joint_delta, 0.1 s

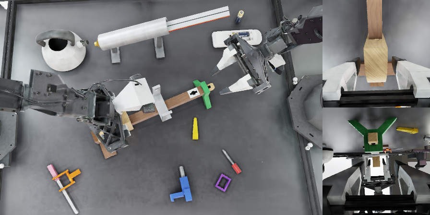R joints -47 -3 61 85 49 44, 80 -170 87, -31 77 -55, -93 -36 3, 49. L joints -3 7 26 4 51 -24, -7 96 76, 5 -11 -99, -94 -33 -1, 51. Camera -164 -5 782, 26 -2 -97, -7 -100 0

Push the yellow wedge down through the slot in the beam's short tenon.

R585537404296585670501 L467443476536561466501
